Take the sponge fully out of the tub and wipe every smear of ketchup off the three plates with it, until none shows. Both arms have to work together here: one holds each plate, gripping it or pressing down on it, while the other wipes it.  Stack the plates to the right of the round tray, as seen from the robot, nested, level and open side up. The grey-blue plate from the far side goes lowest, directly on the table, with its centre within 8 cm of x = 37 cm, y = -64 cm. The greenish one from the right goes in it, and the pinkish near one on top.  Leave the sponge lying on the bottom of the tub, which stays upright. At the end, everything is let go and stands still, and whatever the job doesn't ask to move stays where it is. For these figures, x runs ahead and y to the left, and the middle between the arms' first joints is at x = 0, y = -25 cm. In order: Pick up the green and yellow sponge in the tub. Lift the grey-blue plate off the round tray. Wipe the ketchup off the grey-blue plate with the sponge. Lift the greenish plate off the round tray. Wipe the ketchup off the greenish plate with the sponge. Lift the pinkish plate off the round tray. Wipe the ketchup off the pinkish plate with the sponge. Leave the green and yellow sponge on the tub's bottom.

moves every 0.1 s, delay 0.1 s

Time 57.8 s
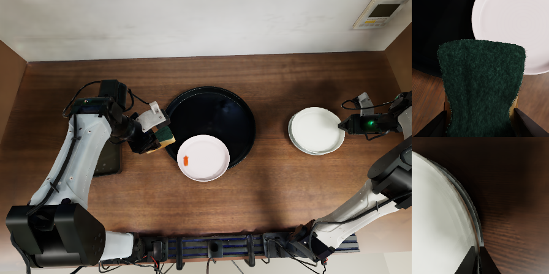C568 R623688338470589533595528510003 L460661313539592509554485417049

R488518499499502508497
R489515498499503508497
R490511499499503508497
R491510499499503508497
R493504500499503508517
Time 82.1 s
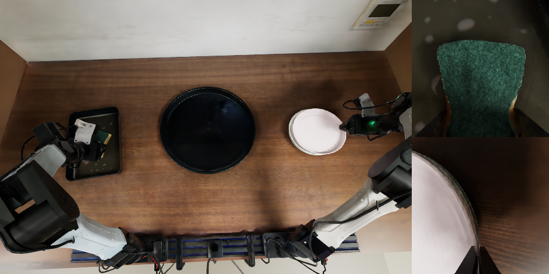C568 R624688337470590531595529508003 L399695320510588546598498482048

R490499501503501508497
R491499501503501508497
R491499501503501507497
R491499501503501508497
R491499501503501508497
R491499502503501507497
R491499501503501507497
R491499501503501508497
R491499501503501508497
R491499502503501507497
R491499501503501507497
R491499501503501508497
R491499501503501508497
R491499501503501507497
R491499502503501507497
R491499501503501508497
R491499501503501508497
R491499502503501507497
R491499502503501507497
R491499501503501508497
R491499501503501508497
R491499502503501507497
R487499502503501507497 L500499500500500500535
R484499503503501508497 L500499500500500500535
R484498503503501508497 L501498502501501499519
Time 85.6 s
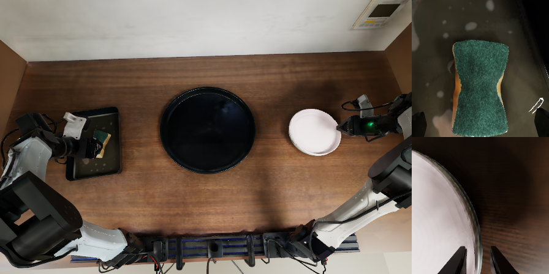C568 R623689336470590531595530508019 L398681317510592538599496484083

R494485504504501506500 L497436518509502502500
R495485506504501506500 L496442520511502503500
R500472509505501505506 L498457518511502503500
R505460511506501505506 L501471514509502502500
R509453513506501504500 L502477512508502501500
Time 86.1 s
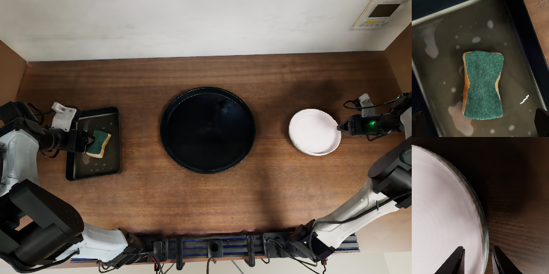C568 R623685336468590529595532507023 L397669318510592539599496484083

R510453513506500504500 L502477513508502501500
R508459512506500504500 L502477513509502502500
R505472511506500504500 L502477513509502502500
R501476507506500505500 L502477513508502501500
R499477503505500506500 L502477513508502501500
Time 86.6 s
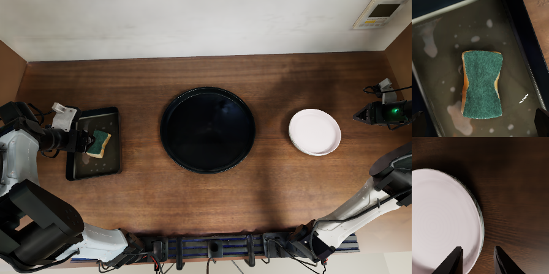C568 R628670338469590531595530507025 L397670318510592538599496484083

R498477503505500505500 L502477513509502502500
R498478504505500505500 L502477513509502502500
R497481504505500505500 L502477513508502501500
R497484505505500505500 L502477513508502501500
R497486504505500505500 L501477513509502502500
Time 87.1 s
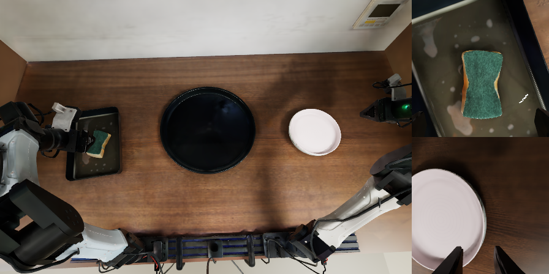C568 R629663337469590530595530507025 L397670318510592538599496484083

R497486504505500506500 L501476514509502502500
R497486504505500506500 L502477513509502502500
R497487505505501505500 L502477513509502502500
R495490505505501505500 L501477513508502502500
R494492505504500506500 L502477513509502502500
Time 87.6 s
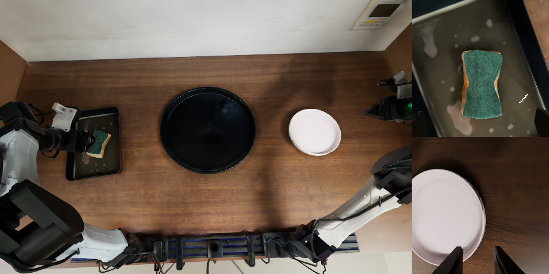C568 R630660337469590531595530507025 L397670318510592538599496484083

R494492505504501506500 L502477513509502502500
R495493506505501506500 L502477513509502501500
R495494505505501506500 L502477513509502501500
R494494505505501506500 L502477513509502501500
R494494505505501506500 L502477513509502501500
R493494505504500506500 L502477513509502501500
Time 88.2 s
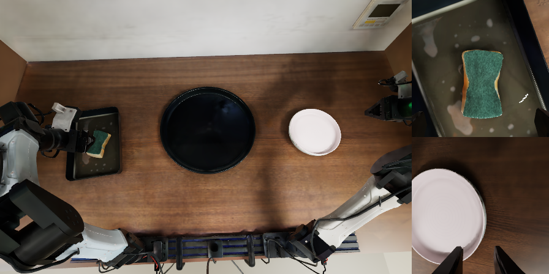C568 R630659337469590530595530507025 L397669318510592538599496484083

R493494504504500506500 L502478513508502501500
R494494506505500506500 L502483511506502501500
R494494505505501506500 L503492506504501500500
R494494505505501506500 L503497504
R494494505504501506500 L503498503
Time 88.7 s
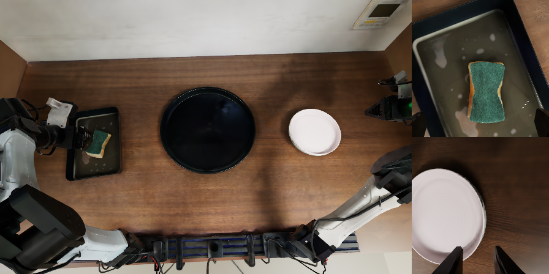C568 R630659337469590530595530507025 L396664321508589544599499483083

R493494504504501506500 L504499502
R494494505505501506500 L504499502
R494494505504501506500 L504499501
R493494504504501506500 L503499501
R494494505505501506500 L503499501
R494494505505501506500 L504500502
R493494505504501506500 L504500502
R493494504504501506500 L504500502
R493494505504501506500 L504500501
R493494505504501506500 L504500501
R494494505504501506500 L504500501
R494494505505501506500 L504500501
R494494505505501506500 L504500502
R493494505504501506500 L503500501
R493494504504501506500 L502501500
R494494505504501506500 L502501500
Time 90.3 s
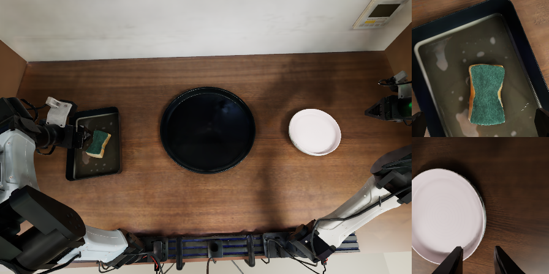C568 R630659337469590530595530507025 L396664321508589545599499483083

R494494505504501506500 L502501500
R494494505505501506500 L502501500
R494494505505501506500 L502501500
R493495505504501506500 L502501499
R493495504504501506500 L502501499
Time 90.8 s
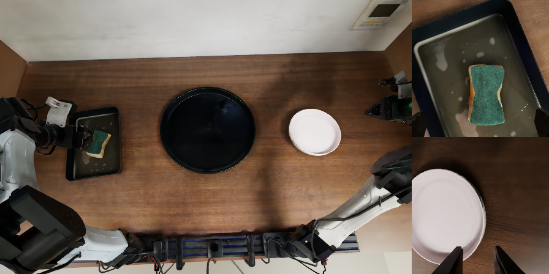C568 R630659337469590530595530508025 L396663321508589546599499483083

R493495504504501506500 L501501499
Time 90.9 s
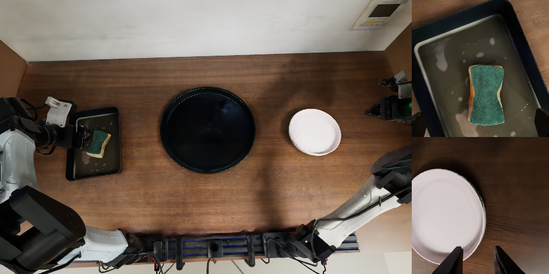C568 R630659337469590530595530508025 L396663321508589546599499483083

done
